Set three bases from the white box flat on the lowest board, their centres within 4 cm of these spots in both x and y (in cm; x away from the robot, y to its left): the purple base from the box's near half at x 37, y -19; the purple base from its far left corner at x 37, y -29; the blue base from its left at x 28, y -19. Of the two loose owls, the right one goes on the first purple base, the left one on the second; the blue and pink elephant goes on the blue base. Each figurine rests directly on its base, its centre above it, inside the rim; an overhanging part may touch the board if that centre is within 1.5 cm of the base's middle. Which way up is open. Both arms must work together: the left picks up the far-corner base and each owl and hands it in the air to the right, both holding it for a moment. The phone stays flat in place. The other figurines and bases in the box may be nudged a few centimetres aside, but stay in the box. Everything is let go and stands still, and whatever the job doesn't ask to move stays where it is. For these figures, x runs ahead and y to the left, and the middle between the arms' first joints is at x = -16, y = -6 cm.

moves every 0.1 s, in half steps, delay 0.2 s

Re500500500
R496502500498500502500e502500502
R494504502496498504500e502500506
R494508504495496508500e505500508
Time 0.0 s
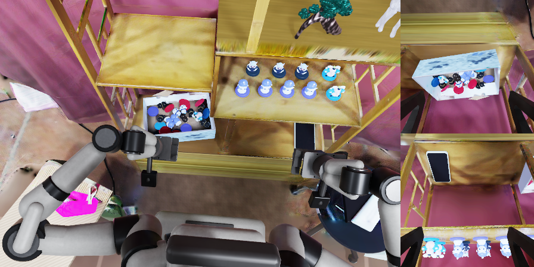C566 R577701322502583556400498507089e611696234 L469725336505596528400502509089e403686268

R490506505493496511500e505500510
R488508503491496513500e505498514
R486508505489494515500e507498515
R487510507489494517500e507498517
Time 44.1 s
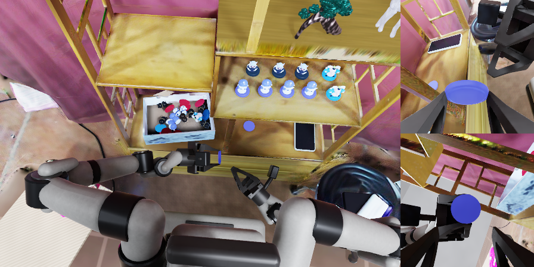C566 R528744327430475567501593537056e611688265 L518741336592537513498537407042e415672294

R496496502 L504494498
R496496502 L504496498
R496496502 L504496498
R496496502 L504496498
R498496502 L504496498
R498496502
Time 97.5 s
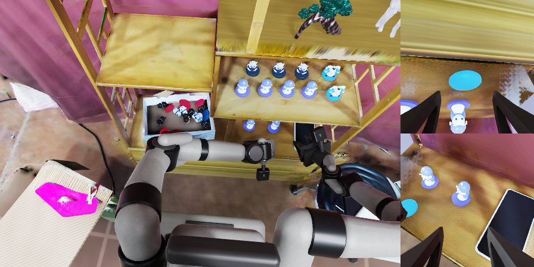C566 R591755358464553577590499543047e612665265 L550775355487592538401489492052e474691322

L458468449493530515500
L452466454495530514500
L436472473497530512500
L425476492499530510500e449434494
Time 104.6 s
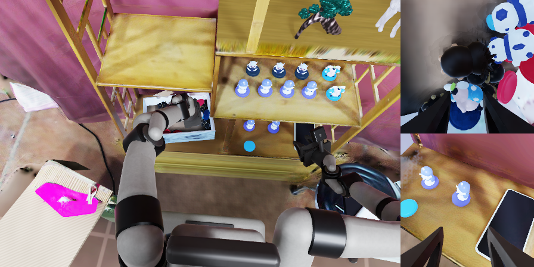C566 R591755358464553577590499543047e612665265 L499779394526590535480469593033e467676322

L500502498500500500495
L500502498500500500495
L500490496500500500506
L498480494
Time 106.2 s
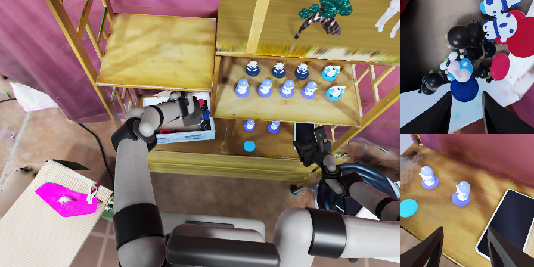C566 R591755358464553577590499543047e612665265 L499770391526590535481470593026e463666320

hold
hold
hold
hold
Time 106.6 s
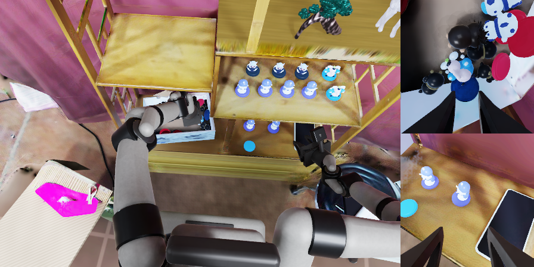C566 R591755358464553577590499543047e612665265 L499770391526590534481470594024e463666320

L496498500500494500520
L496496498500488500520
L494494495498476498512
L491490493498466496500
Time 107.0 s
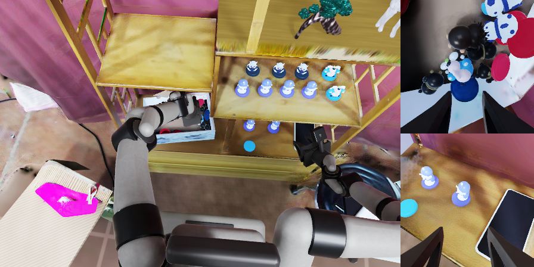C566 R591755358464553577590499543047e612665265 L498770391525590535478470593042e462665320

L490486495498462496500
L485486493498460496500
L487486493496460496500
L487488491496460496500
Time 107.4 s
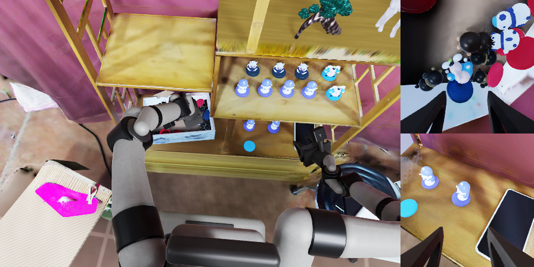C566 R591755358464553577590499543047e612665265 L496768389517590539451474583043e459662320

L487486491496462496500e473492494
L487486489496462496500e471494494
L485492489496460496500
L485498487494460497500
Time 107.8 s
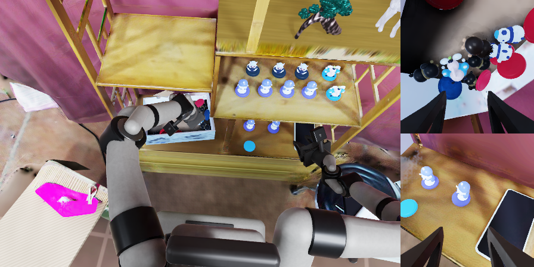C566 R591755358464553577590499543047e612665265 L495764389511590541432476569043e456661319

L493498491494462495500
L495500492491462493500
L497504490489462493500
L495506492491462493500
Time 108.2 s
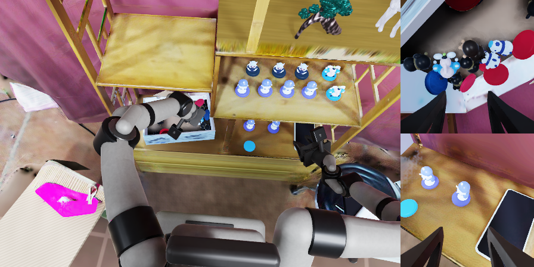C566 R591755358464553577590499543047e612665265 L493763388503592540414482548043e454660318

L494504495491462493500
L492504497491462493500
L494502501493462493500
L494502499494460495500
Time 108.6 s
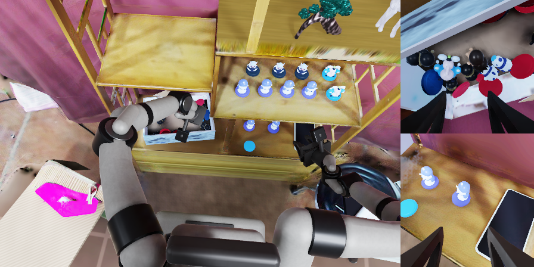C566 R591755358464553577590499543047e612665265 L493764387498594534404489524043e452662319

L492502499492460495500
L496502498491462493500
L494502499493462493500
L492502499493460493500
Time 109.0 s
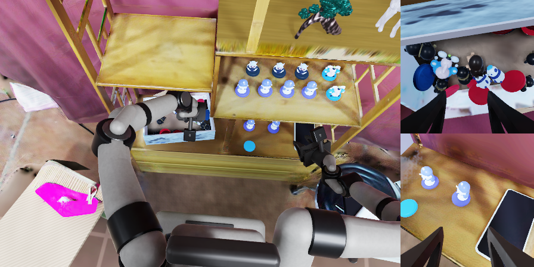C566 R591755358464553577590499543047e612665265 L493764387494596528400495498043e451663319

L494502497491460493500e480516498
L501502494491462491500e482518500
L501506490489464491500
L499508492489464491500
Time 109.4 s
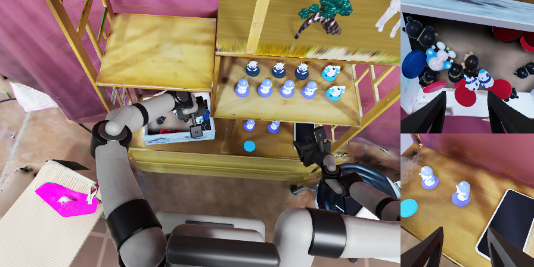C566 R591755358464553577590499543047e612665265 L491763388493597523405500469043e449666319

L502502498491464489500
L500500500491462489500
L500502498489462491500
L504504498489464489500
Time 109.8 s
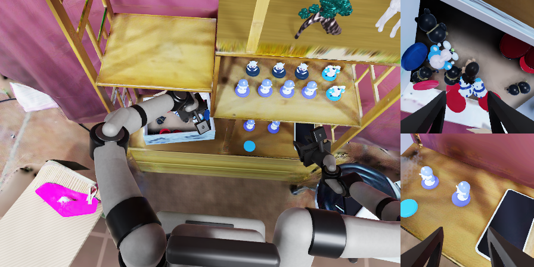C566 R591755358464553577590499543047e612665265 L491764388495599515417504445043e447668319

L504502500491464489500
L502502500491464489500
L500502498489464489500
L502502498489462489500
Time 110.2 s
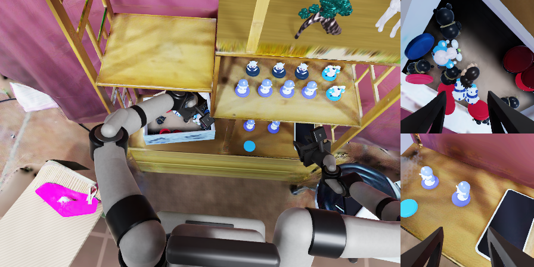C566 R591755358464553577590499543047e612665265 L492764388500600508436506423043e447670319

L500504500489462491500
L500502500489464491500
L500502500491464489500e492520501
L506502499491464489500e492520501
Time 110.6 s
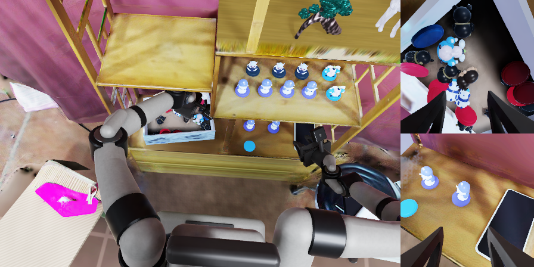C566 R591755358464553577590499543047e612665265 L491764389505600503457505410043e446672319

L508506495489464489500
L512508495489464491500
L518508500491462493500
L526510504494462495500
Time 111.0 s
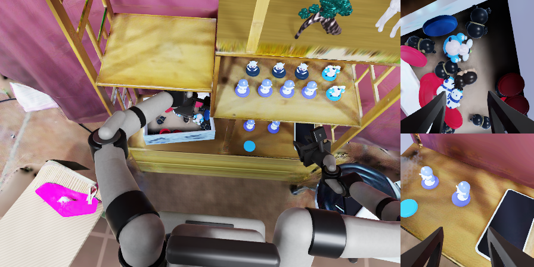C566 R591755358464553577590499543047e612665265 L491765390510599500483501401043e446675320

L526512504494464495500
L524512502494464495500
L522510502494464495500
L522510502494468495500
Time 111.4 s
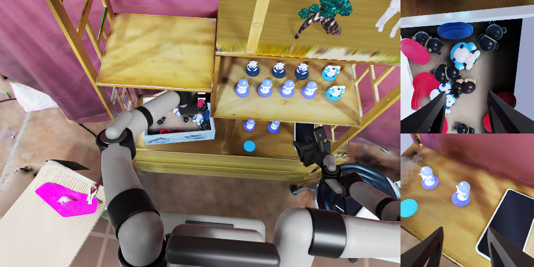C566 R591755358464553577590499543047e612665265 L495767391514599499514497401043e451679322

L518508500496478496500
L516506501496480496500
L516506501496478496500
L516506503496476496500
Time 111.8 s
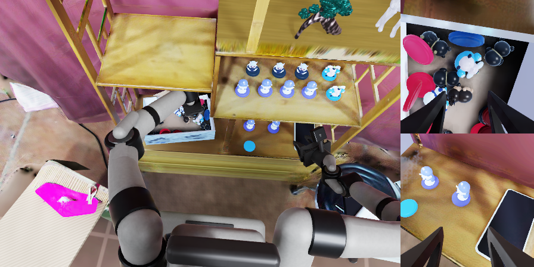C566 R591755358464553577590499543047e612665265 L497768392515599499530495405043e454682323

L518506498496482496500
L514506499498486496500
L510504499498492496500
L506502498
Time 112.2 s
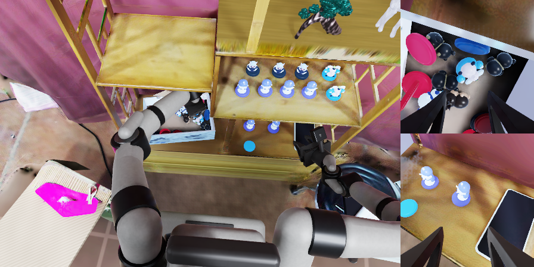C566 R591755358464553577590499543047e612665265 L499769393516599500543493410043e457683324

L504500498
L506500498
L506500498
L506500498
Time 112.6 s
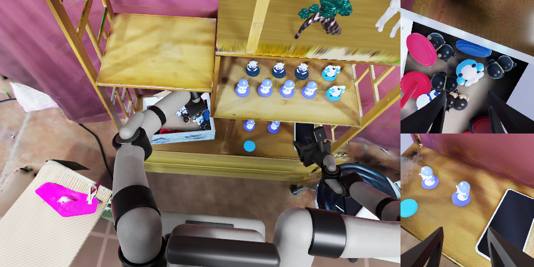C566 R591755358464553577590499543047e612665265 L499769393517599500544492411043e458684324

L506500498
L504498498
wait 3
L502506500502498500500
L506514501504498500500
L512528499508496499500
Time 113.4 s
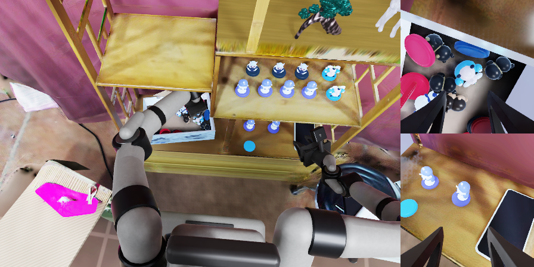C566 R591755358464553577590499543047e612665265 L499770393517598499545492411043e458685324

L516536499510494499500
L514526495506496499500
L510522497
L510518503504498500500
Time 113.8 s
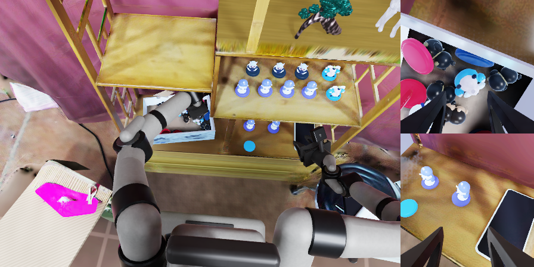C566 R591755358464553577590499543047e612665265 L500776392517598504548495412043e458689323

L508514505
L502516504
L498518504
L501512506
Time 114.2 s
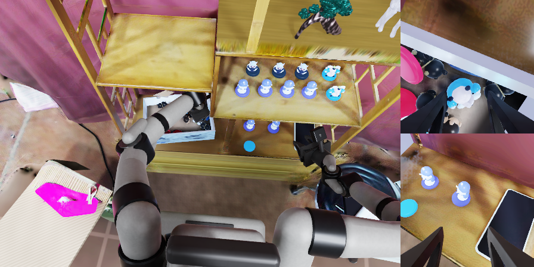C566 R591755358464553577590499543047e612665265 L503778392518598505549496413043e459691323

L500514504
L500516502
L500518500
L498516498
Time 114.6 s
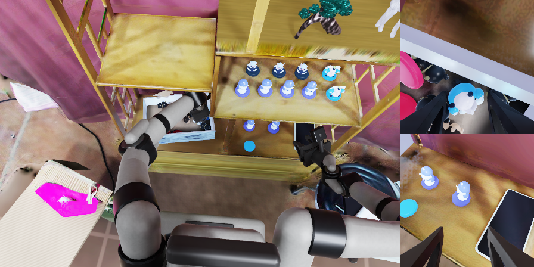C566 R591755358464553577590499543047e612665265 L503780393518598506549497413043e460692323

L498516498
L496514500
L498506502
hold
